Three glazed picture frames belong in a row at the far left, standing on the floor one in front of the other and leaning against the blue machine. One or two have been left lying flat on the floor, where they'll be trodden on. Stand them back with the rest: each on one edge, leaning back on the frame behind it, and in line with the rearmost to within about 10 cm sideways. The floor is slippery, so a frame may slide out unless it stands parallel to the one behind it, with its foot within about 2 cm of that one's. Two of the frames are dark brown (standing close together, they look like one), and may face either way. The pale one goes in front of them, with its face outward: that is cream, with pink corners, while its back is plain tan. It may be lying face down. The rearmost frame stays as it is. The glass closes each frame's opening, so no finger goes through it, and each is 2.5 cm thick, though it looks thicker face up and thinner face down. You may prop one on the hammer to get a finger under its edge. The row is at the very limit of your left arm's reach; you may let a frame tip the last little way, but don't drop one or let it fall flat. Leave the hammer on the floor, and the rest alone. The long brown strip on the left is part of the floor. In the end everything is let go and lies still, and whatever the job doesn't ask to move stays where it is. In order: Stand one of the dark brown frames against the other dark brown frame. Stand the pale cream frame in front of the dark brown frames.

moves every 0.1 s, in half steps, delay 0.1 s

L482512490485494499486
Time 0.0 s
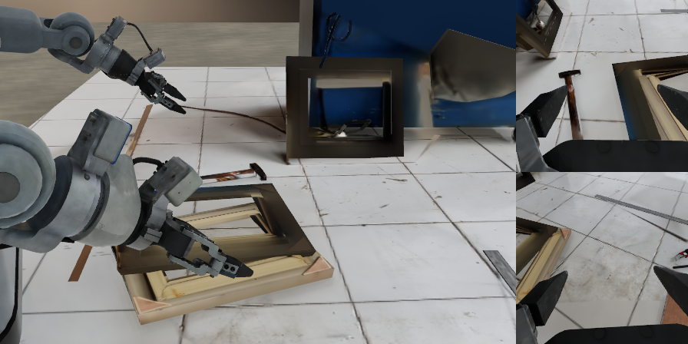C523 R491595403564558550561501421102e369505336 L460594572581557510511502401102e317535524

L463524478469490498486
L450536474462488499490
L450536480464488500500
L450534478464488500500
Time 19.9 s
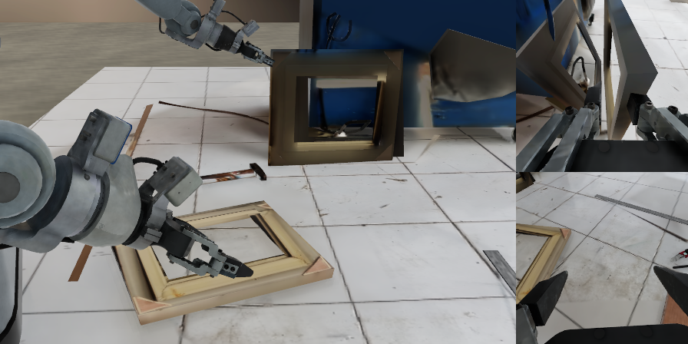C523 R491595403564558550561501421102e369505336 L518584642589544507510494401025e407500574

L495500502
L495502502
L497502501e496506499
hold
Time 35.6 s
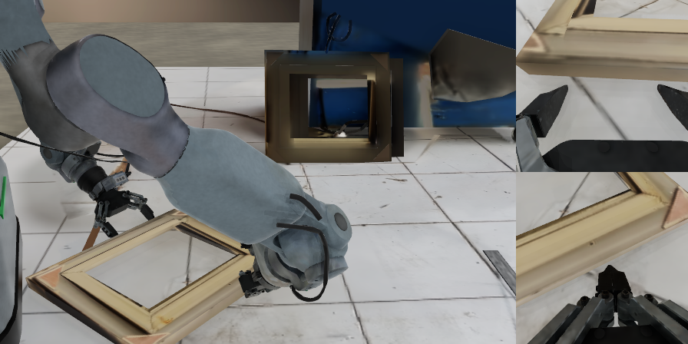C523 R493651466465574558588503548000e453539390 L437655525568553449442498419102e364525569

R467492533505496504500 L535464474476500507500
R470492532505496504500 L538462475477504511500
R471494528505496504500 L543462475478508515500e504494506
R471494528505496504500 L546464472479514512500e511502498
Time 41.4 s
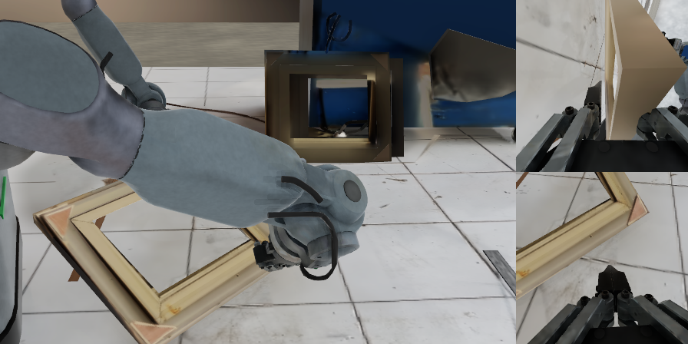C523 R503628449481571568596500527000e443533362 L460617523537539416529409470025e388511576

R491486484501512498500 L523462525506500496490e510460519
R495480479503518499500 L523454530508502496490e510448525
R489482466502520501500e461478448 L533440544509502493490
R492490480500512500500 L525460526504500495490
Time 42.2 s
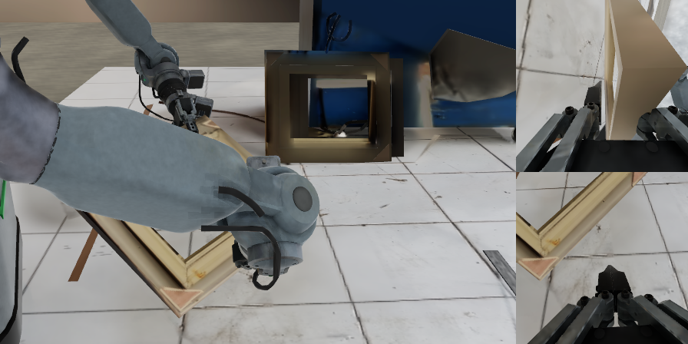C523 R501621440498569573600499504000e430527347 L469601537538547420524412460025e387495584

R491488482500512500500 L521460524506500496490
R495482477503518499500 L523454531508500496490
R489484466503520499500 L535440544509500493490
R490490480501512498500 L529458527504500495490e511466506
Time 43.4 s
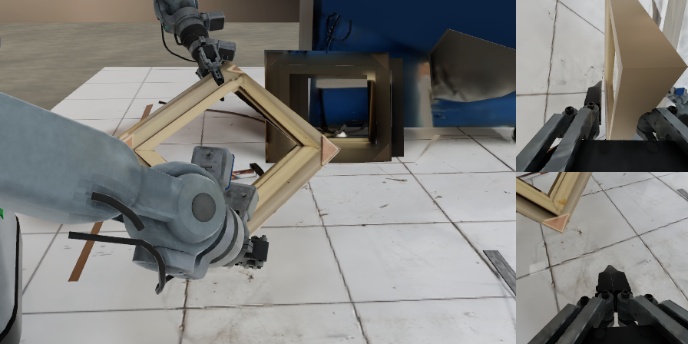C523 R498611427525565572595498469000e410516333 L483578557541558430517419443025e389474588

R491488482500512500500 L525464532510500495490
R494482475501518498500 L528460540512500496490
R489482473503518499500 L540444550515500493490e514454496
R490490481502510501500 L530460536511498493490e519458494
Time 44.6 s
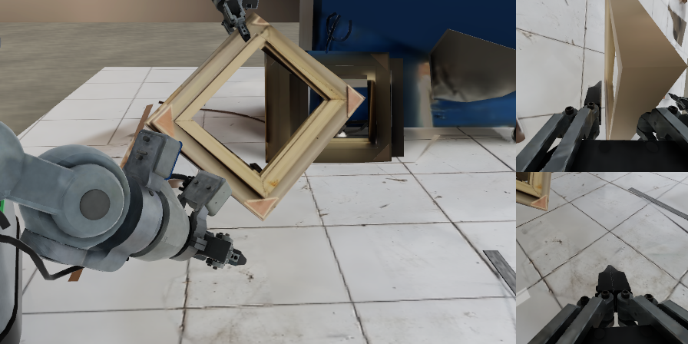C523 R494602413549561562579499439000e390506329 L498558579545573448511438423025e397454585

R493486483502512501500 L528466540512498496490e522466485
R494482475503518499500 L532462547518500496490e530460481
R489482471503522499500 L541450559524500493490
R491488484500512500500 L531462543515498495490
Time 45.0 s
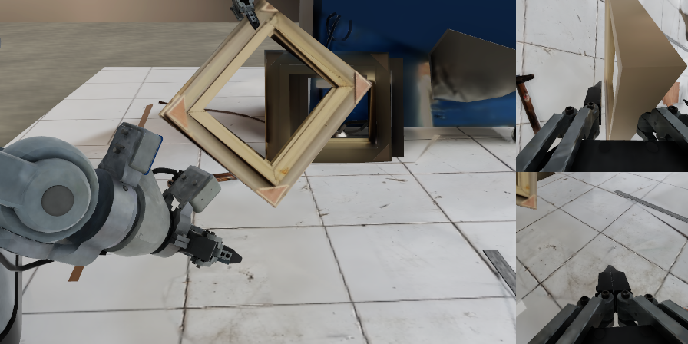C523 R493599408557559557571500430000e383504330 L503552587546577456510447416025e401449582

R493486485500512500500 L528470542515500495490
R494482475503518499500 L533466552518500496490e531474479
R489482473504520499500 L546454563524500493490e539468474
R493490483502512501500 L533464544517500495490
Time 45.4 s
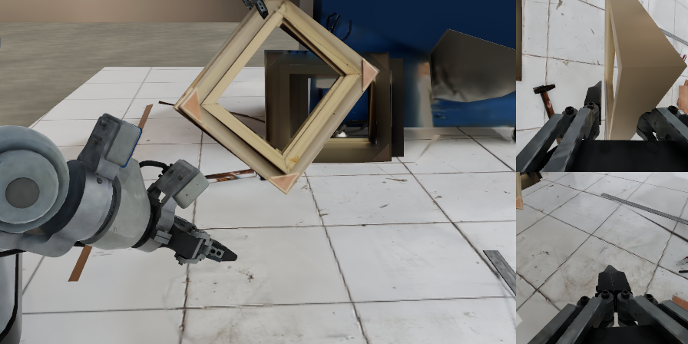C523 R491595404563558551563501422000e376503332 L509547596547581465508457410025e405445580

R498496495 L530474547518498496490
L537476558525498496490
L544468562525500494490
L546474563527500497490e542496472
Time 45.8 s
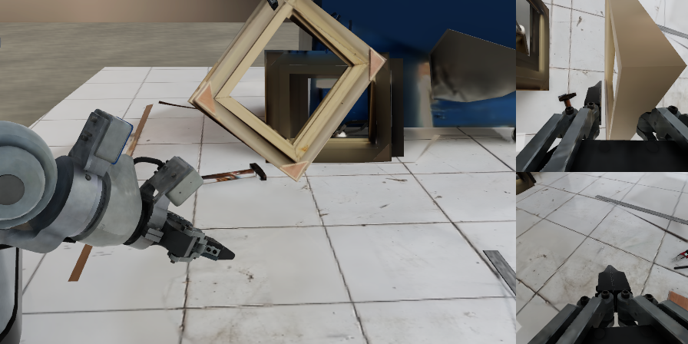C523 R491595404564558551561501421000e374502333 L515543605549584477508470405025e411443576

L541488565528500499490e546502472
L534494559526500499490
L522492540516498497490
L518494534513500498490
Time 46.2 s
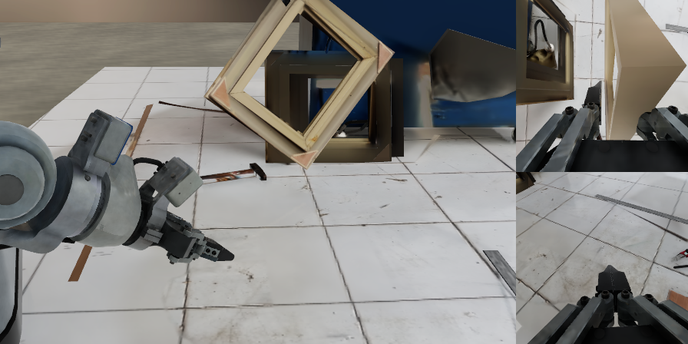C523 R491595404564558550561501421000e373502333 L521543615549587490508484402025e417444572

L522496529513500498490
L521494531513500498490
L518492528511500498490
L515492524511500498490e518498485
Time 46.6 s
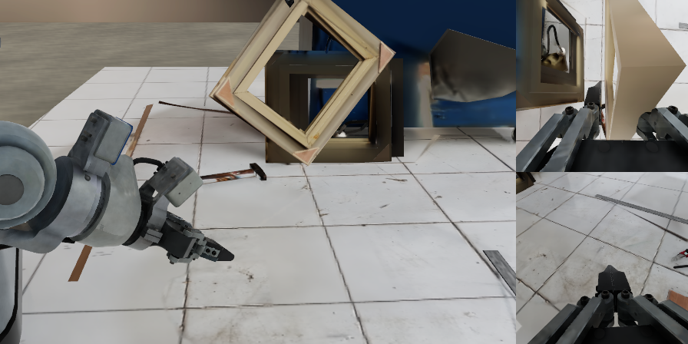C523 R491595404564558550561501421000e373502333 L524544619548588496508491401025e420446570

L513492524510500497490e518498485
L510492525509500499490
L515490524510500497490
L514492520510500497490
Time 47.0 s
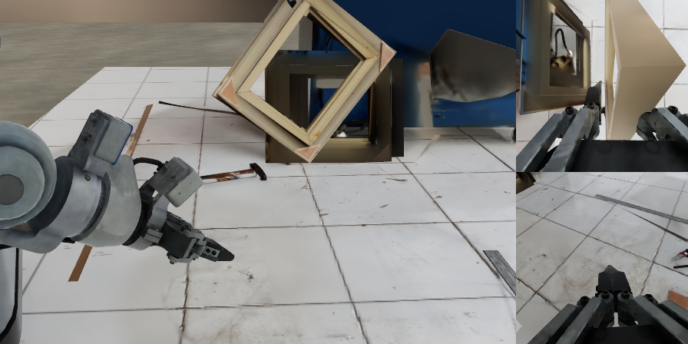C523 R491595404564558550561501421000e374502333 L525545622548588501508496400025e423446569

L512490513507500498490
L507490509
L507490509
L505490510
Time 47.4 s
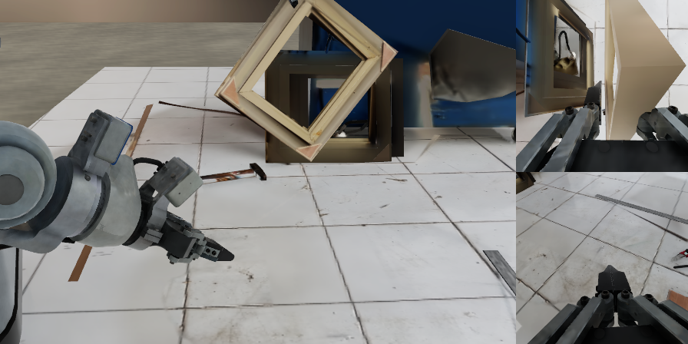C523 R491595404564558550561501421000e374502333 L526545622548588502508498400025e423446568

L506490508
L506490508
L506490508
L502494505
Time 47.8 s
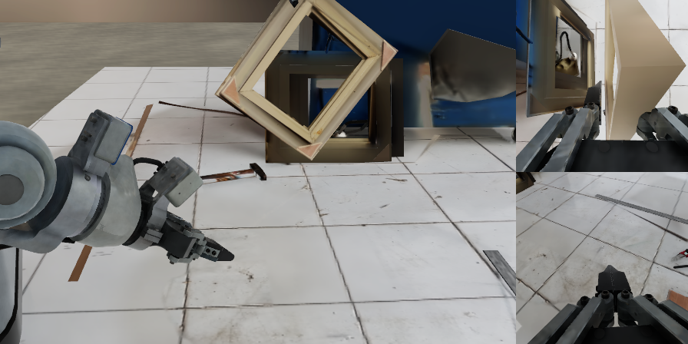C523 R491595404564558550561501421000e374502333 L526544624549587503508499400025e424446568

hold
hold
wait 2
R500500500500500500540 L494524506
R500500500500500500540 L487548512499500496490
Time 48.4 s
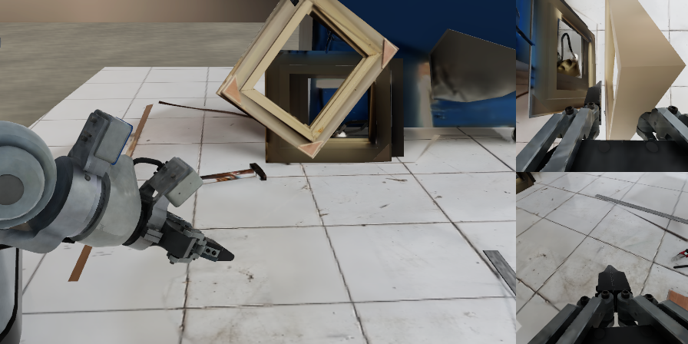C523 R491595404564558550561501421007e374502333 L527544624549587503507500400025e422447569

R500500500500500500540 L468556512498498493490
R500500500500500500540 L453548507499498491490
R500500500500500500540 L449534495498500487490
R500500500500500500540 L445528489497500484490
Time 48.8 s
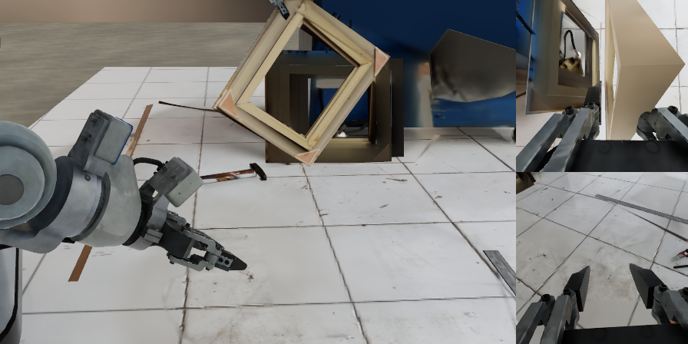C523 R491595404564558550561501421066e374502333 L519553627556583505508500400025e415446574

R500500500500500500536 L439528487498500487490
R500500500500500500523 L439530487498502487490
R500500500500500500511 L442528484499502485490e424500535
L440530485499500485490e422508534
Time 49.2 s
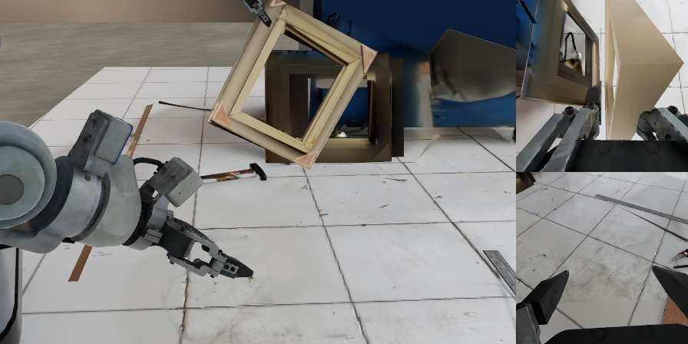C523 R491595404564558550561501421101e374502333 L508557627566575505507501400025e402443580

L440532483497500484490
L442532484496500486490
L465530485498500489490
L487530489499500491490
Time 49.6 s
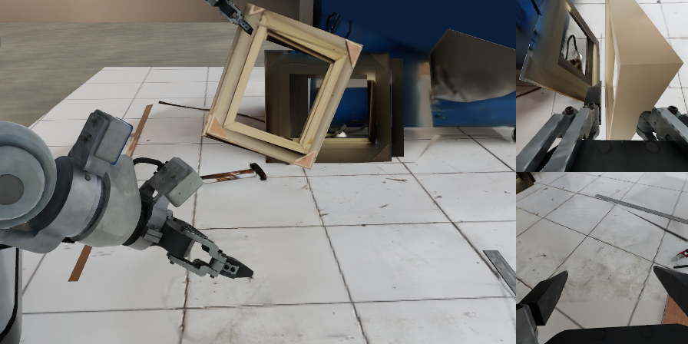C523 R491595404564558550561501421101e374502333 L499561626574567506508500400025e391445585

L503530491499502491490
L506532494500500489490
L513534498500500489490e504546508
L522536499500500489490e511550506
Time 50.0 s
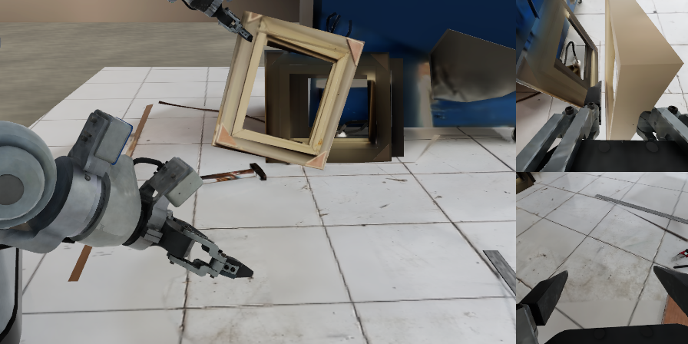C523 R491595404564558550561501421101e374502333 L501566625579561505507500400025e391452586

L533536503500500487490
L539536503500500487490
L547534504500500489490
L550532507500500489490
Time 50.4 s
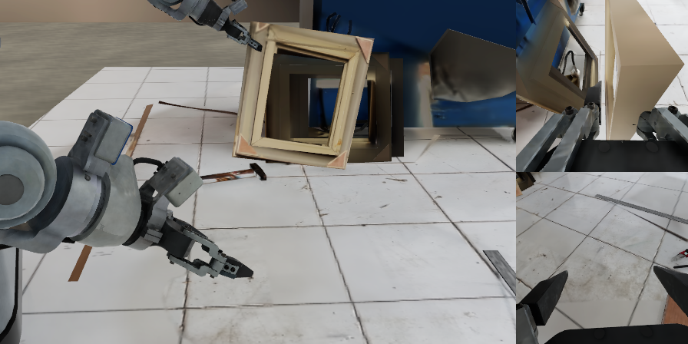C523 R491595404564558550561501421101e374502333 L510572626585553506508499400025e397463586

L557528512501500490490
L556528516501500492490
L536518513
L526516516499500497490e512546489
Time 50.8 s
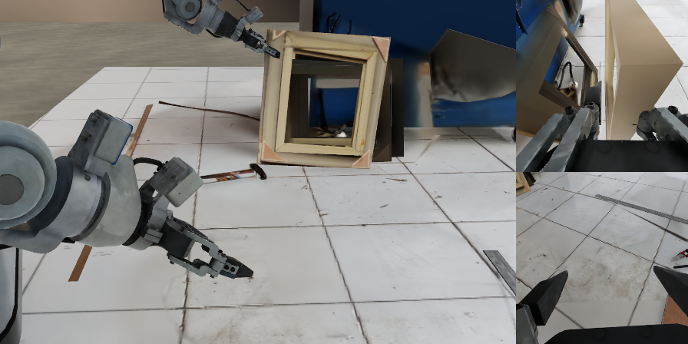C523 R491595404564558550561501421101e373502333 L521575628588547505507499400025e405474583

L527514520e514554486
L531512520497498497490
L519510511
L511510512
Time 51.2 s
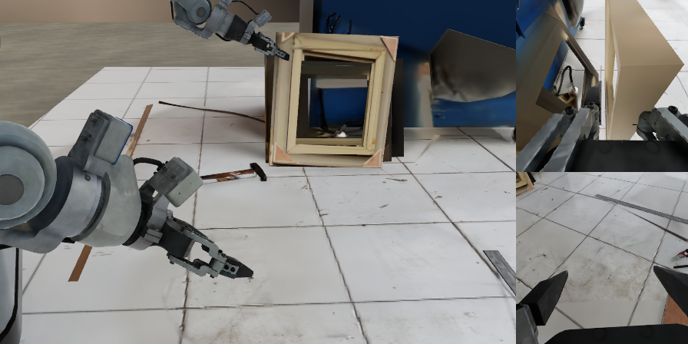C523 R491595404564558550561501421101e373502333 L527577631589545505507497400025e408483580

L510510514498500499490
L511510512
L509510512498498499490
L507508511496498499490
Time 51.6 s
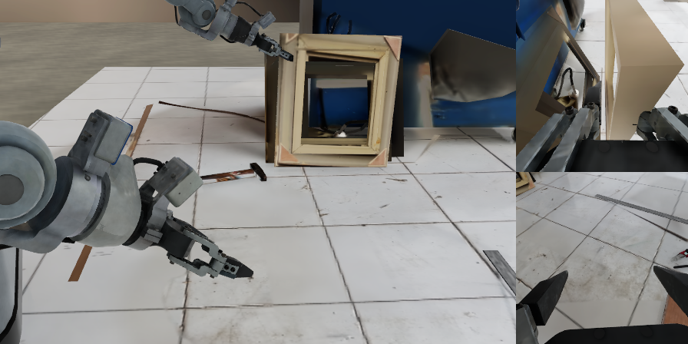C523 R491595404564558550561501421101e373502333 L529577633589545505507496400025e411489576

L507508511
L506510513498500499490
L503508510
L497506508
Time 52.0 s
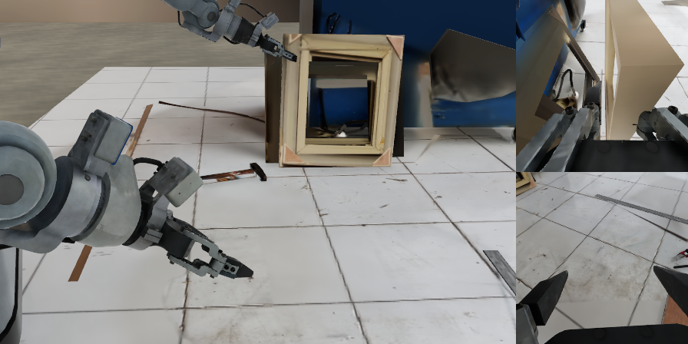C523 R491595404564558550561501421101e373502333 L532578634590544504507495400025e413496573

L496504505
L496504501
L496506499
L496506499e499510496
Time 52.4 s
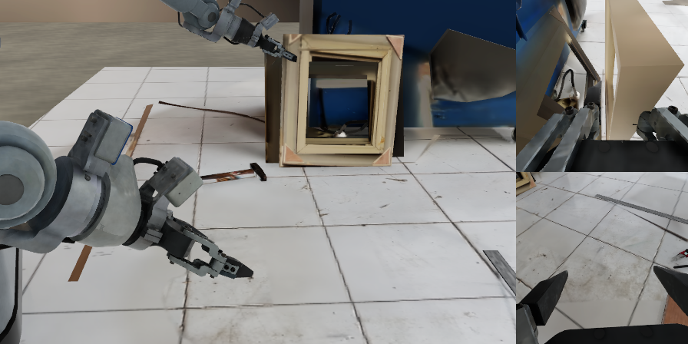C523 R491595404564558550561501421101e373502333 L531578635590544504507495400025e413497572

L498504499
hold
hold
hold
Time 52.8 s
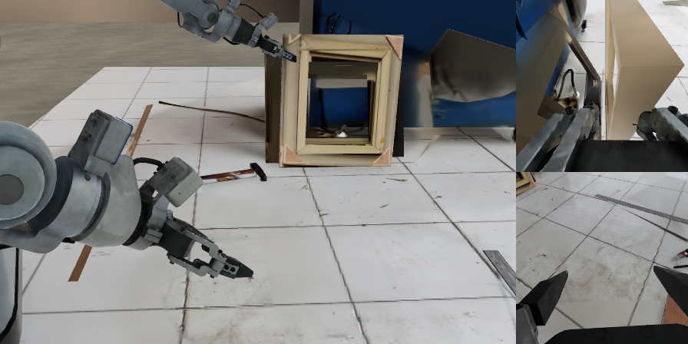C523 R491595404564558550561501421101e373502333 L531578635590544504507495400025e413498572

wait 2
L499502504500498500522
L499502508500498500522
L499502510500496500519
L495500513503496499506e496494505
L493500513503496499500
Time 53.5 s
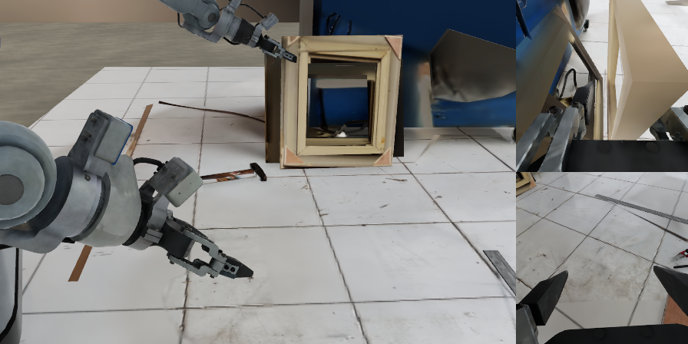C523 R491595404564558550561501421101e373502333 L531578637590543506510495401045e413498572

L492500516502494501500
L491498514502494501500
L492498512502496501500
L487500508502496501500
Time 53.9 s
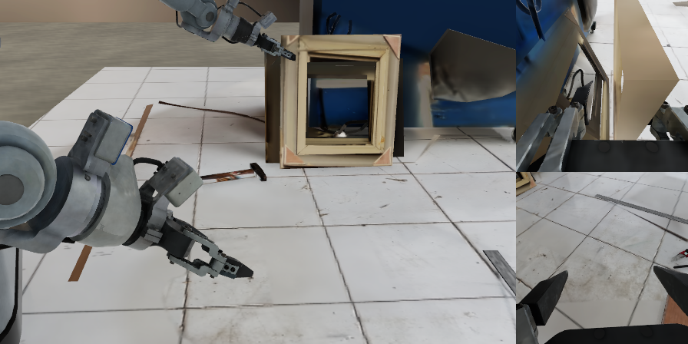C523 R491595404564558550561501421101e373502333 L530577640590543511514497401045e411494574

L484498509
L474492501
L465488496
L449478495
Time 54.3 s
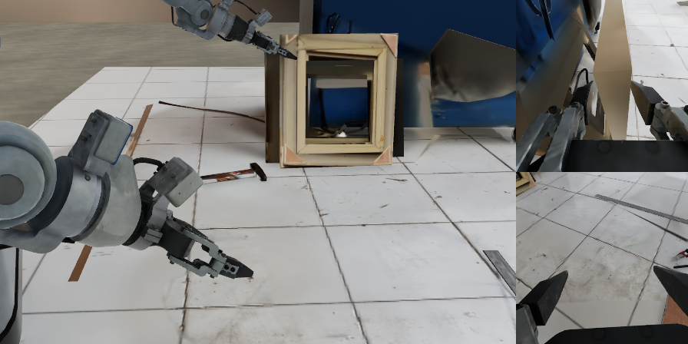C523 R491595404564558550561501421101e373502333 L525575643589543513515499401045e407487579

L440476489
L435472485
L442476484e425450531
L452480485e433464523
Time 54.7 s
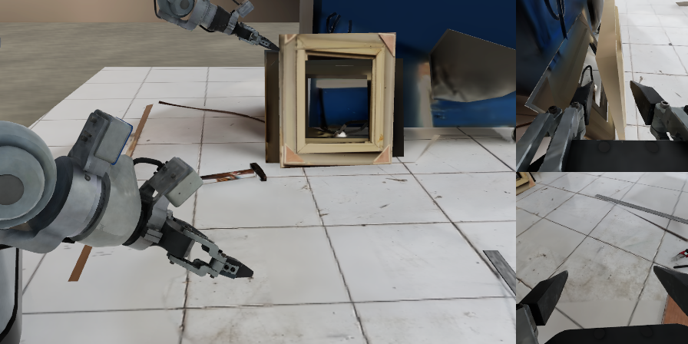C523 R491595404564558550561501421101e373502333 L512569642589544513515500401045e396475586

L472484488
L479486488
L475490491
L473490497
